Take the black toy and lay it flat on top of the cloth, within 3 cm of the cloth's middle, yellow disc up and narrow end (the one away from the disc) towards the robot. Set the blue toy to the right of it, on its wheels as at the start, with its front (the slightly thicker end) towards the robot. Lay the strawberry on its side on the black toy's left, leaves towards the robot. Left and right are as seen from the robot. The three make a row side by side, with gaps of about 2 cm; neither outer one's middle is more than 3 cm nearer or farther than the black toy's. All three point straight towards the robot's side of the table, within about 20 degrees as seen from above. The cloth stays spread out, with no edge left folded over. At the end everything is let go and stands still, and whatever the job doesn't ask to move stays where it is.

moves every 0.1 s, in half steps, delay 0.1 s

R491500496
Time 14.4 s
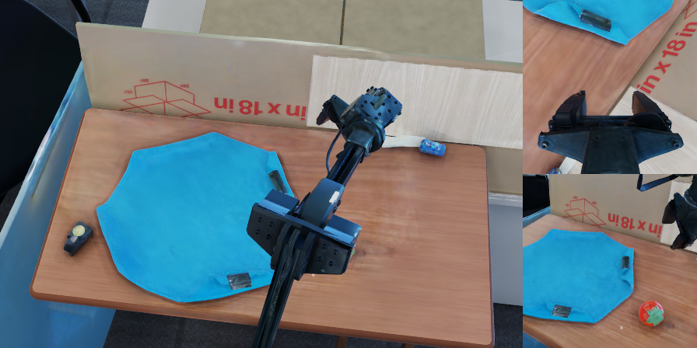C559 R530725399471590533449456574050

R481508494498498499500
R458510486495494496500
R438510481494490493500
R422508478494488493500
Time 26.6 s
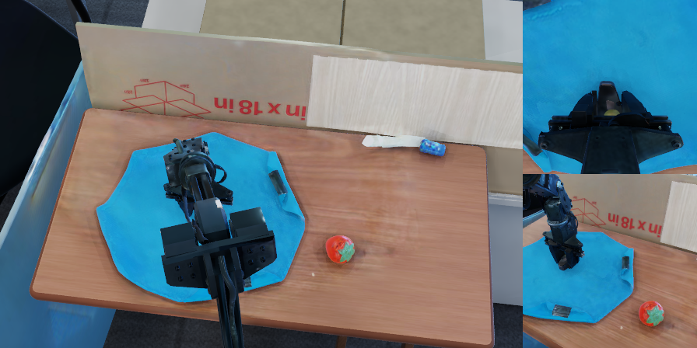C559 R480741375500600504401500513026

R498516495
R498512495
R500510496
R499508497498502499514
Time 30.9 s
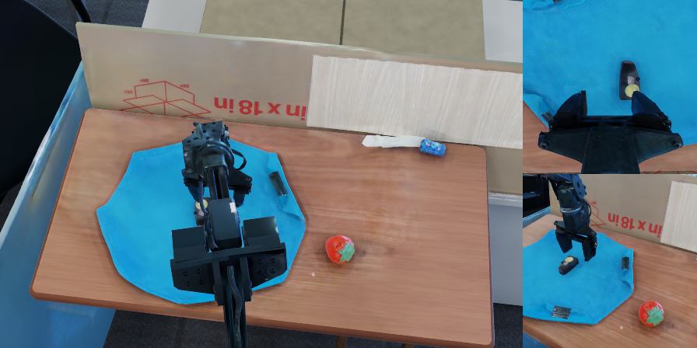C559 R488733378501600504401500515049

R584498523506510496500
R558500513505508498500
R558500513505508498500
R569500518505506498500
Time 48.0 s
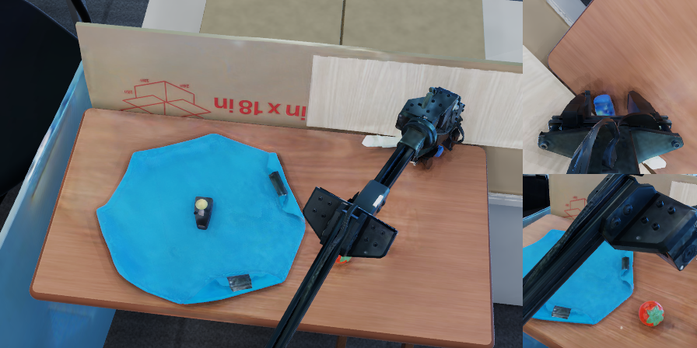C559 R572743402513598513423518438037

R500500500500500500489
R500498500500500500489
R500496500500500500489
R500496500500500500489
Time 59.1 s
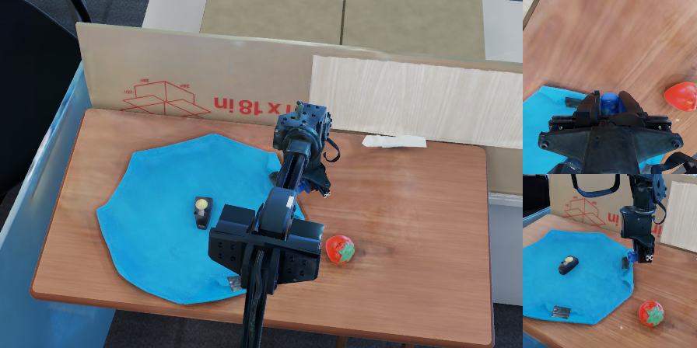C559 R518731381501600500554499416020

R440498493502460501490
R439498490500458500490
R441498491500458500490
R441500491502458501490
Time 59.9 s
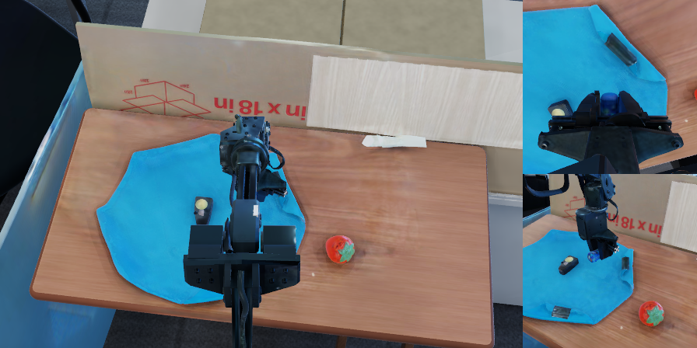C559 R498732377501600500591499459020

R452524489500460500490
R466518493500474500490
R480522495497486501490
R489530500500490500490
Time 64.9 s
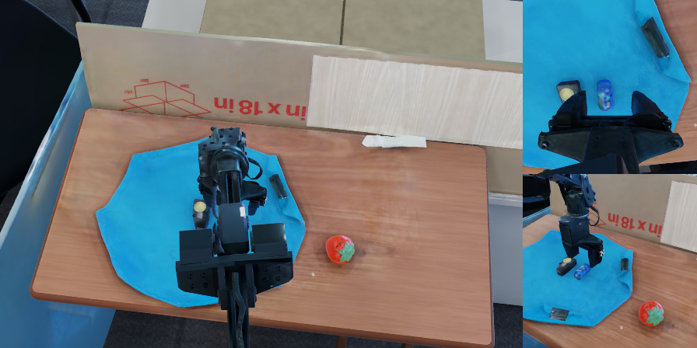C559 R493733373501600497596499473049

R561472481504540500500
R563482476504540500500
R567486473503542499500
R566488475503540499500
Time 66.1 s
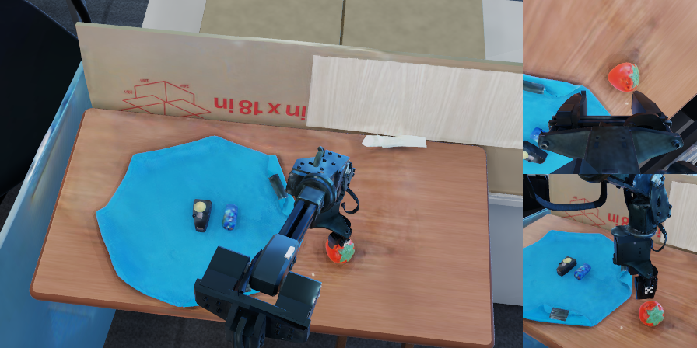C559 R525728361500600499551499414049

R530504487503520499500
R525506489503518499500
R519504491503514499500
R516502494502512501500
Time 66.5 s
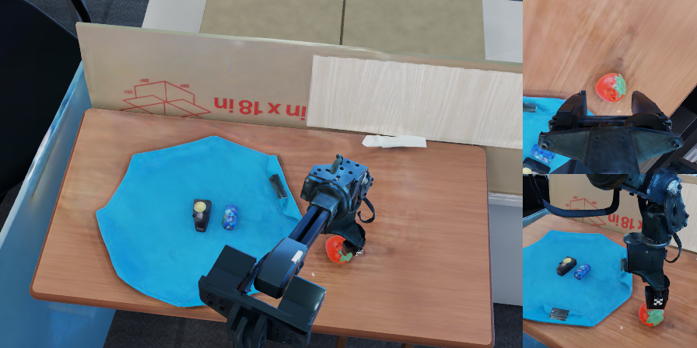C559 R530729358501600500540500408049

R508504497502510501500
R502508501503506499500
R497512503
R497508503
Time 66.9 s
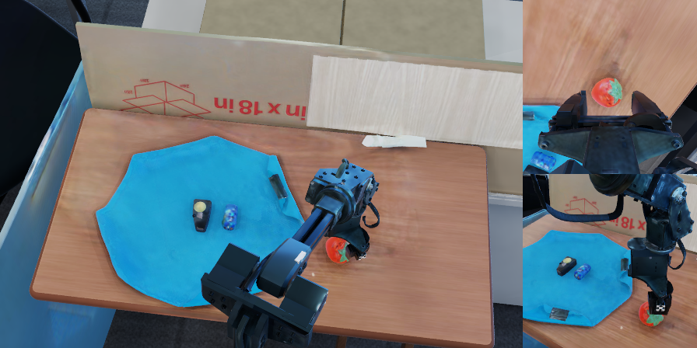C559 R532730358501600501536500407049

R499502502500546500500
R499498502502594501500
R499498502503602499500
R501496503501602498500
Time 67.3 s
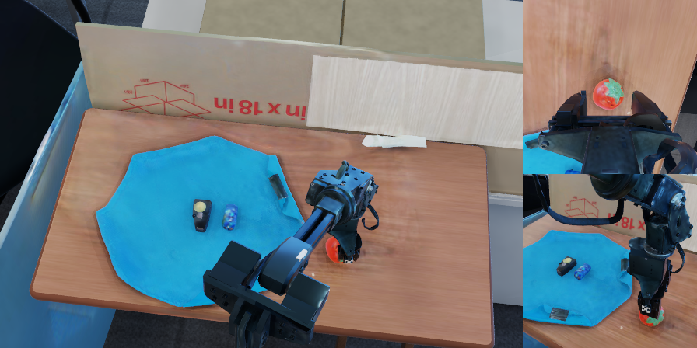C559 R532731358501600501490501401049

R499496502501602498500
R499498502503600499500
R501496503503554499500
R501496503503510499500
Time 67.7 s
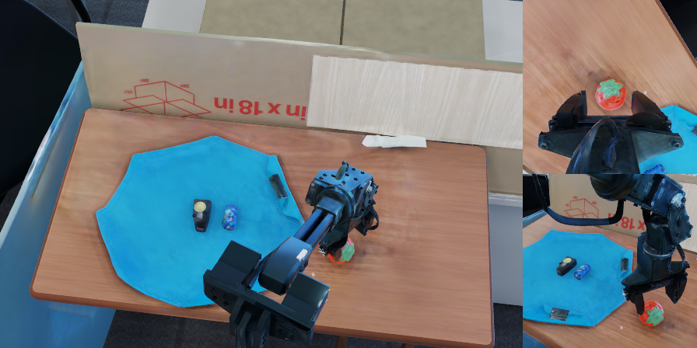C559 R532732358501600501426502433049

R501496503
R499496502
R499496502
R499496502
R499496502
R499496502
hold
R499510502
R497522503
R497536503
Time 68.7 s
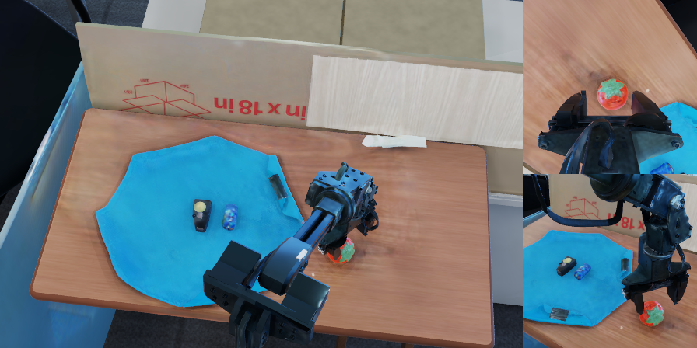C559 R532732358502600503424504435049

R495546502
R495544498
R496536498
R498520499
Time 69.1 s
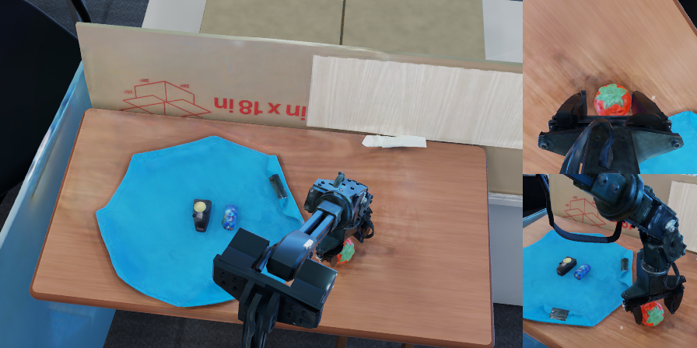C559 R532740359503600503425504434049

R498510499
R498504499497500501493
R499502502499500502493
R499502502500500500486
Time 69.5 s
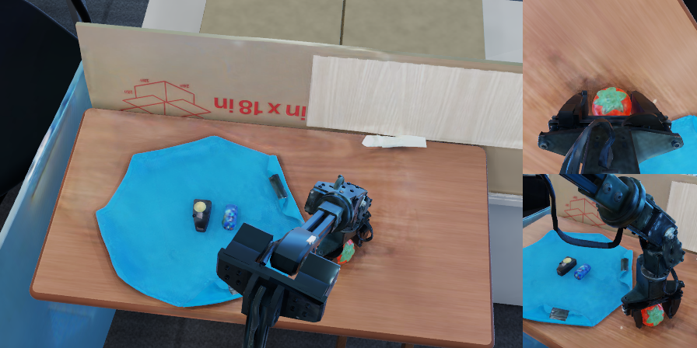C559 R532742359502600502425503434044

R500502500500502500486
R500500500500500500486
R500500500500500500486
R500500500500500500486
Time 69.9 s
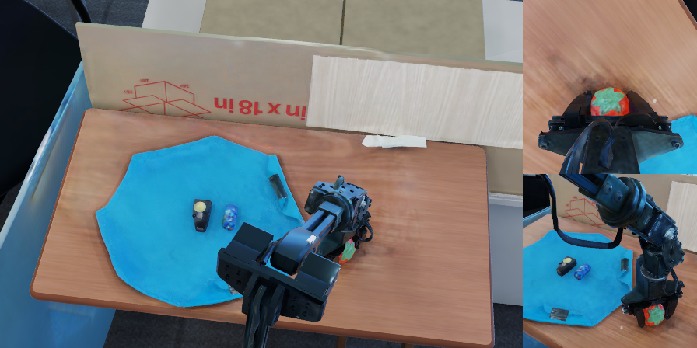C559 R531742359502600502425503434037

R499500502500500500493
R500500500500500500493
R500490500500500500493
R499482502
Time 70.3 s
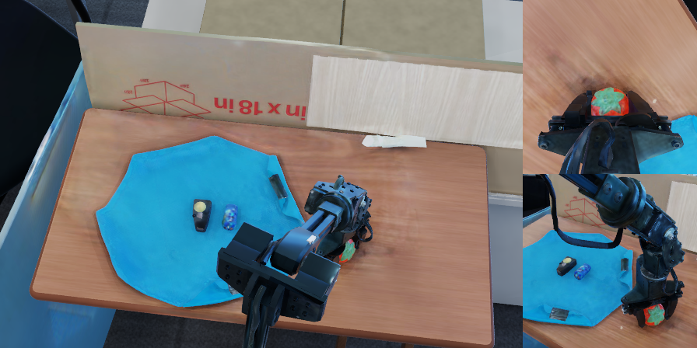C559 R531742359502600502425503434036

R502462501
R501446503
R504450506
R504462506
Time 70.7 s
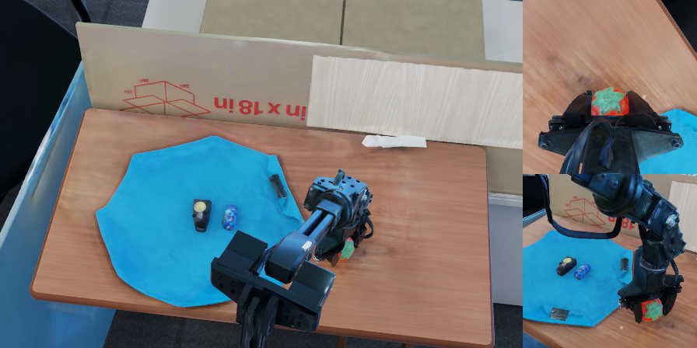C559 R531737357500600499425500434036

R503478503
R503488503
R503494503
R501494503
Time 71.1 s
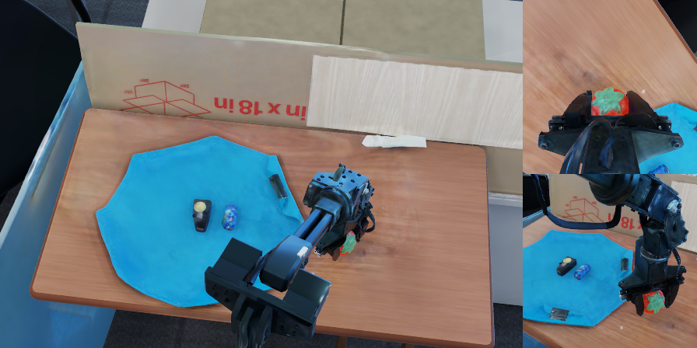C559 R531733358501600500425501434036

R501494503
R504494502
R504494502
R501496503
R501494503
R501494503
R504494502
R502496501
R501496503
R501494503
R503494503
R503494503
R501494503
R504494502
R501496503
R501496503
R504494502
R502496501
R501496503
R502496501
R502496501
R493490506500504500490
R481486507500508500490
R458482514501514498490
R436480520501520498490
R451484515503508499490
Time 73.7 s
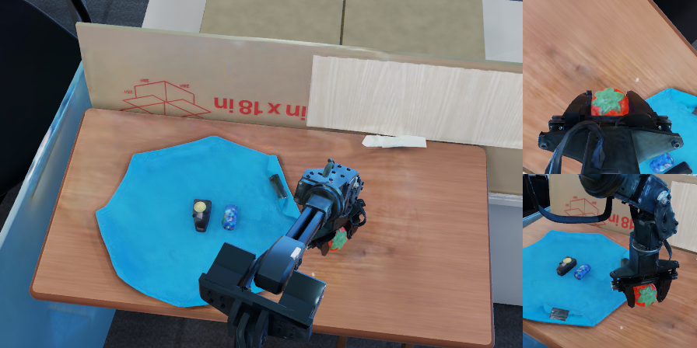C559 R526731359501600500417501444036

R447490516502506501490
R435494517500520500490
R424494518498518499490
R446494513
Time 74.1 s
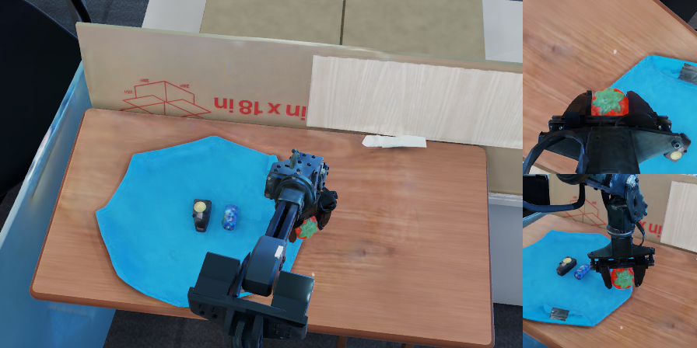C559 R515730363501600502409501458036

R446496513501506498490
R434496516501520498490
R421498519500520500490
R443498514500508500490
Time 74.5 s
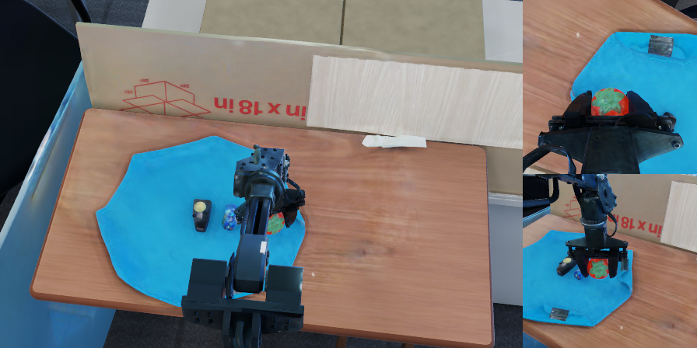C559 R504729365500600502404501471036

R443496514500506500490
R434498516500518500490
R423498520500520500490
R444500512498508499490
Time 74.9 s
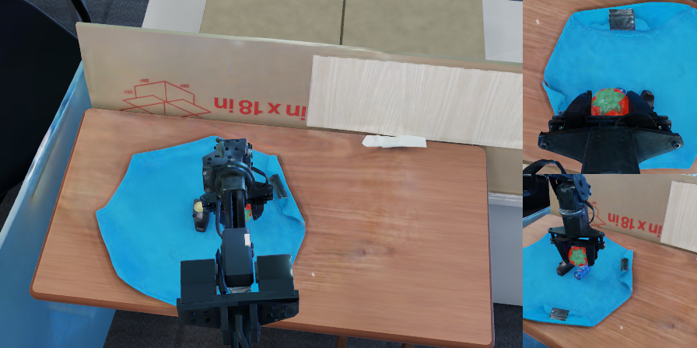C559 R492729368500600503401501485036

R445502510498508499490
R434500514500520500490
R422500517500518500490
R445502510498508499490
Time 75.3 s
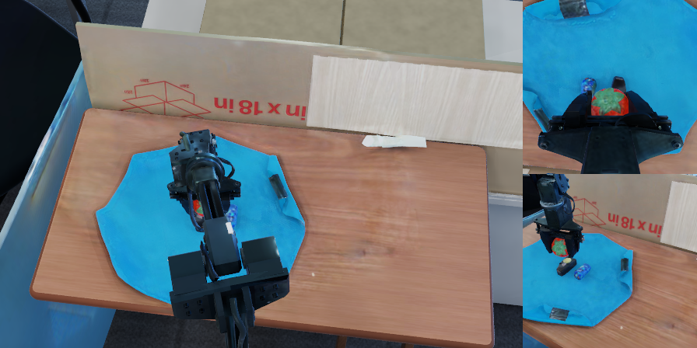C559 R481729371500600503400500500036

R446512508498510499490
R440518512498520499490
R438520511499516497490
R458514505499506497490
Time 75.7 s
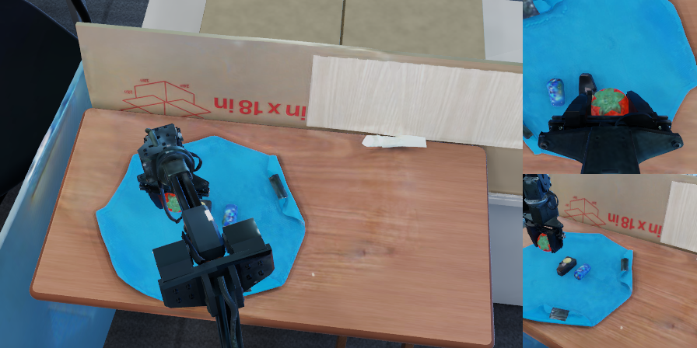C559 R470731373500600502401499513036

R476522505501502498490
R487528505
R491530505498504499490
R495526502
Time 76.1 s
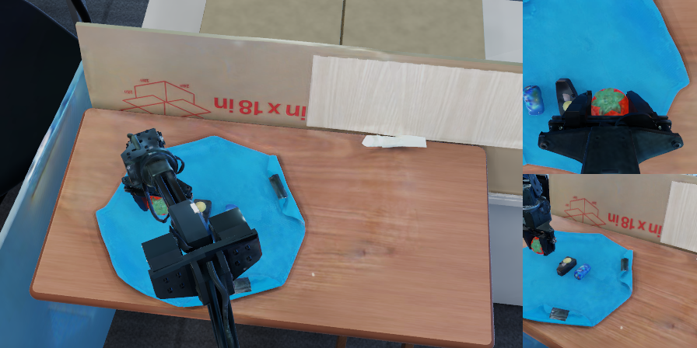C559 R465735374500600502401499517036

R495522502501504498490
R497512501
R499510502
R503512503
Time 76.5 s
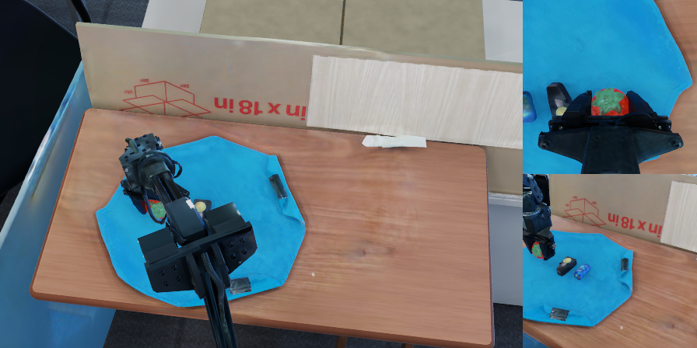C559 R464738375500600502402499520036

R506516505
R507516503
R506512501
R504506500
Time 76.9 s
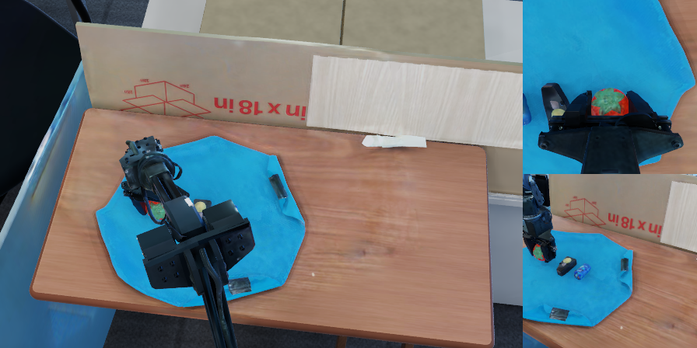C559 R464740375499600503402499520036

R504502502500498500514
R504502502500498500512
R504502502498500499507
R504502502
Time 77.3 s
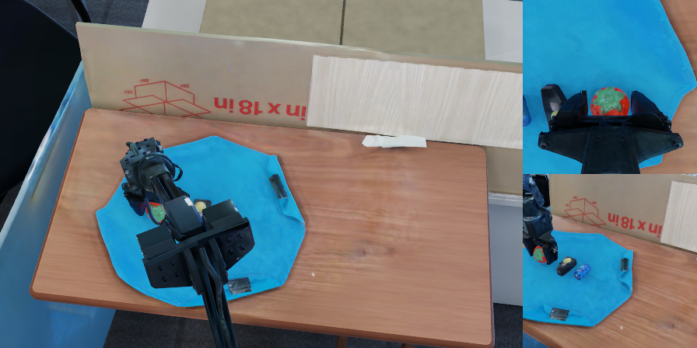C559 R464741375499600503402499519047

R504502502
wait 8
R499488502
R500480500
R499456502
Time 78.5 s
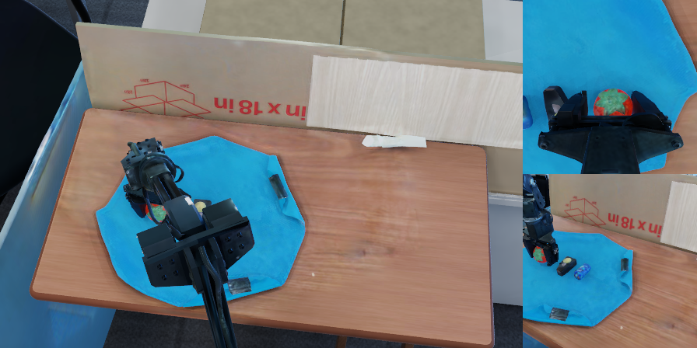C559 R465741374500600500402500519047

R497432507
R495418511506500501500
R495418511506500501500
R497440507
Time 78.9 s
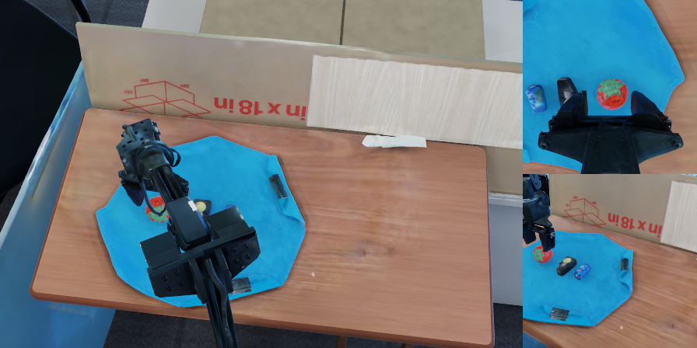C559 R465730375501600499402501519047

R497456507
R498478504
R499490502
R500494500
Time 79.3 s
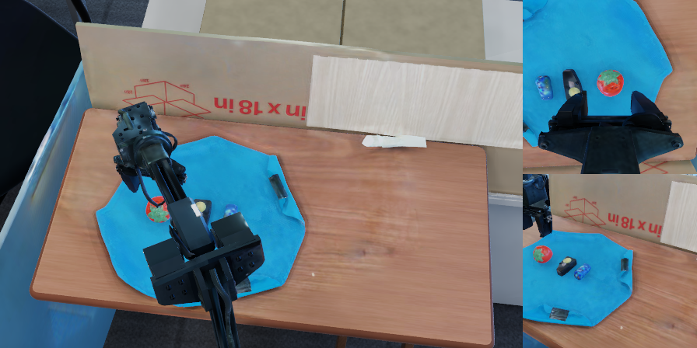C559 R464723375501600500402501519047

R499494502
R499494502
R500496500
R500496500
R499494502
R499494502
R500496500
R500496500
R499496502
R499494502
R500496500
R500496500
R499494502
R499494502
R500496500
R500496500
R499496502
R499494502
R500496500
R500496500
R499494502
R499494502
R498502499
R497510497
R494528493
R493542492
R495550491
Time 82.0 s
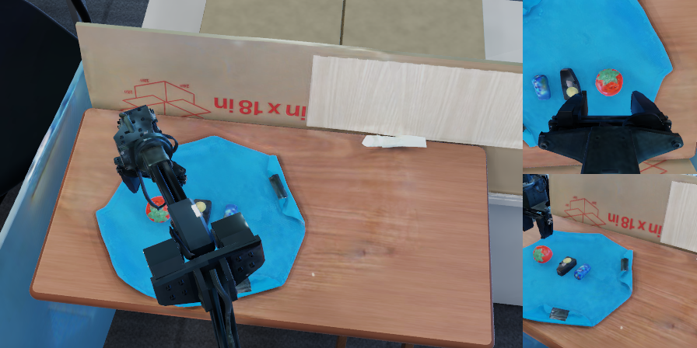C559 R464725376500600503402499519047

R497550492
R497540492
R497532497
R497528497
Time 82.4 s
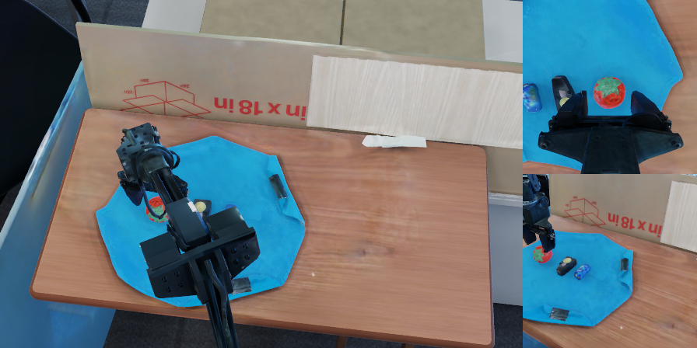C559 R464733375500600503402499519047

R497526497
R497522497
R499518497
R497512497
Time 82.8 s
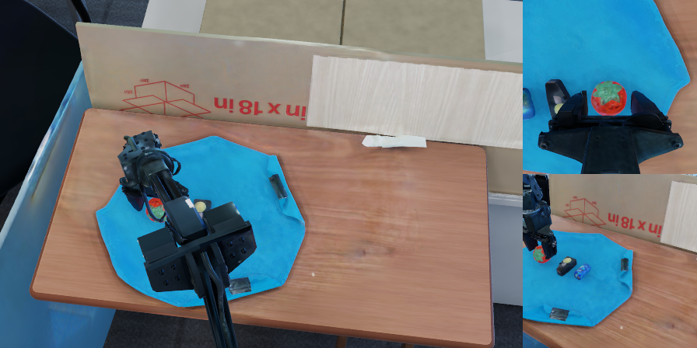C559 R464738375500600503402499519047

R498510499
R498514499
R499516497
R499512497
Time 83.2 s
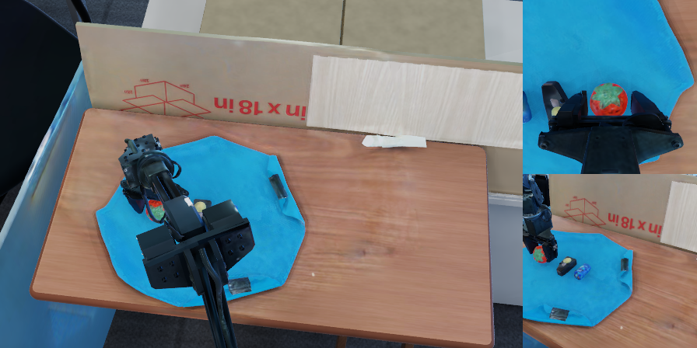C559 R464740375500600503402499519047

R499506497
hold
hold
hold
hold
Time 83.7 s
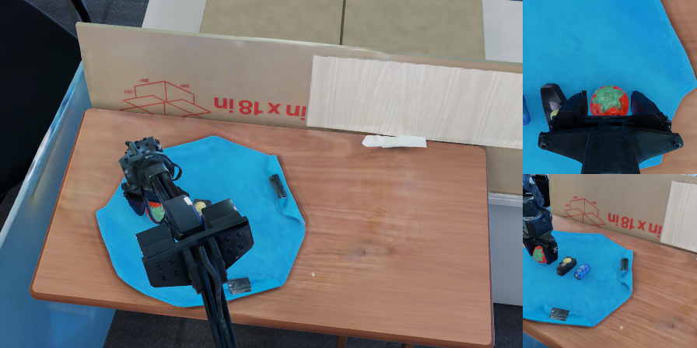C559 R464741375500600502402499519047

hold
hold
R498502499500500500493
R497500501500500500493
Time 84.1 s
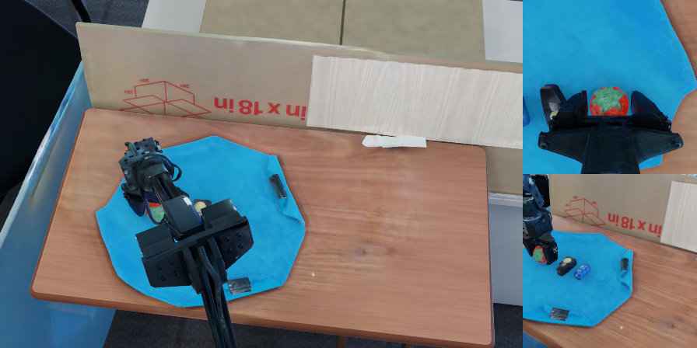C559 R464741375500600503402500519046

R498500499500500500486
R500500500500500500486
R500500500500500500486
R500500500500500500486
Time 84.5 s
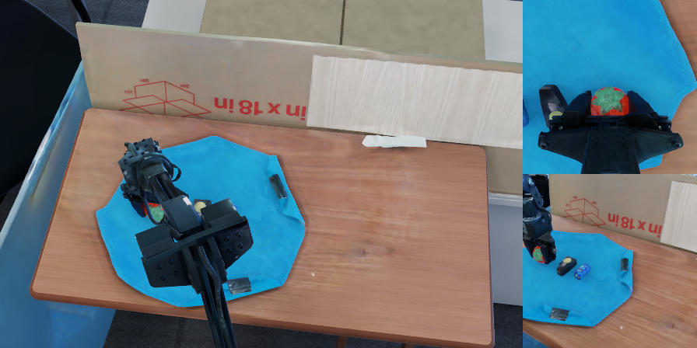C559 R464741375500600503402500519037

R500500500500500500493
R500500500500500500493
R499490502500500500493
R499478506
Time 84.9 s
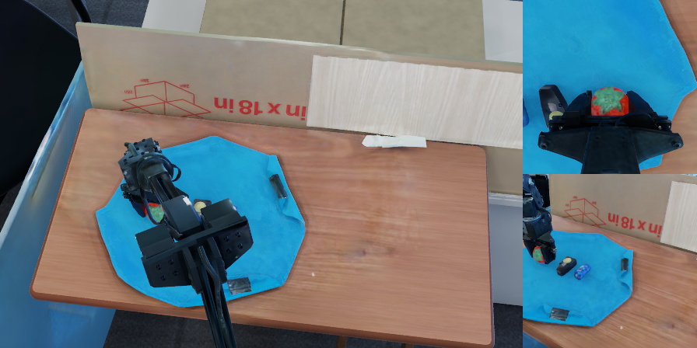C559 R464741375500600503402500519036

R506476507
R513482506
R517492506
R516500503
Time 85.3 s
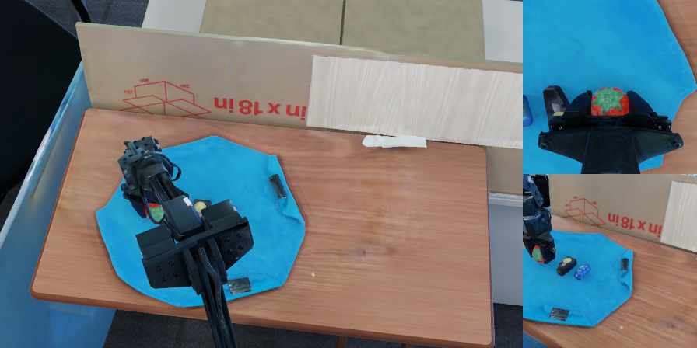C559 R464740374501600501402501519036

R514500504
R508504501
R504508502
R501512498
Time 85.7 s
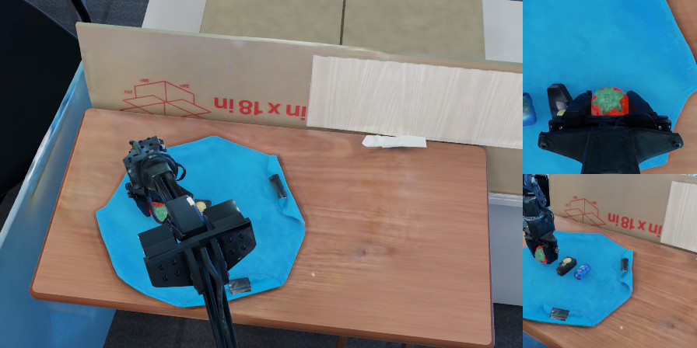C559 R466741375500600502402500520036

R500506500
R502502501
R502502501
R502502501500500500514
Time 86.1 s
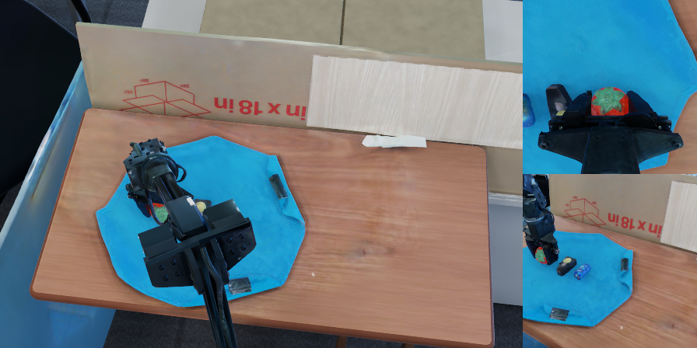C559 R466741375500600503402500520036

R502500501500500500510
R502500501500500500505
hold
hold
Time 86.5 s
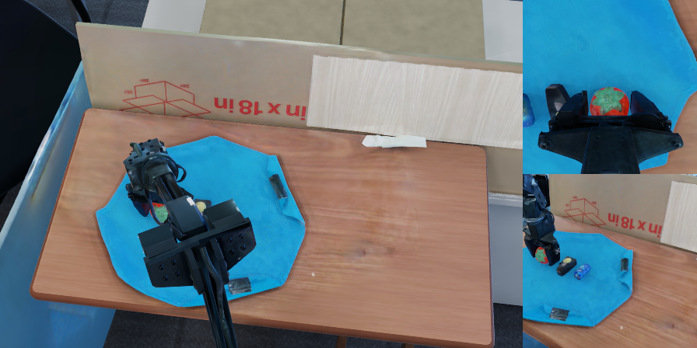C559 R466741375500600503402499520046

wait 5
R502490501
R501480503
R498454504
R498432504
R497416512
R497416512
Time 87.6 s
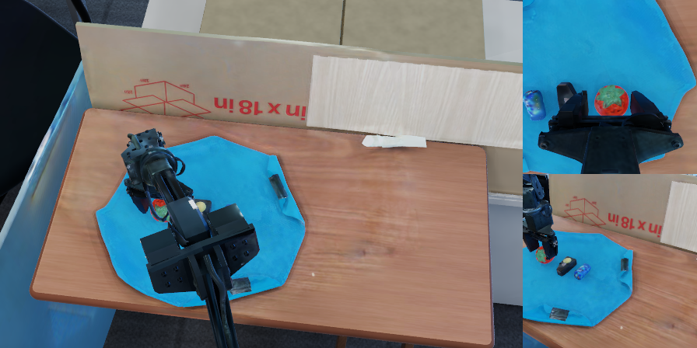C559 R466734374502600499402502520046

R497438507
R498456505
R498476504
R498488504
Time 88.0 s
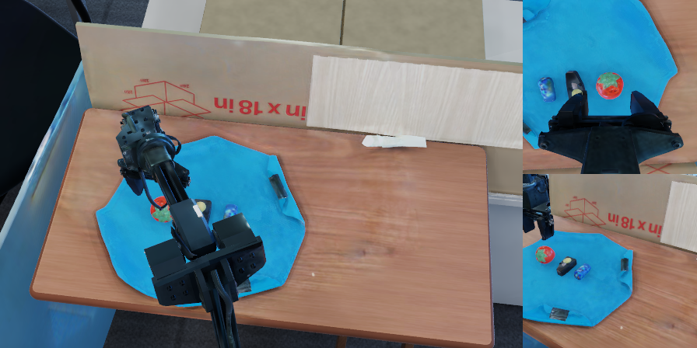C559 R466724375501600500402501520046

R500492500
R499492502
R499492502
R500492500
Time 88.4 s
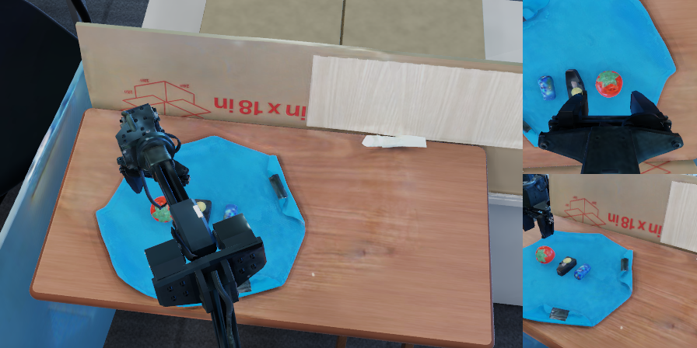C559 R465724375501600501402501520046

R499492502
R499494502
R501492503
R500492500
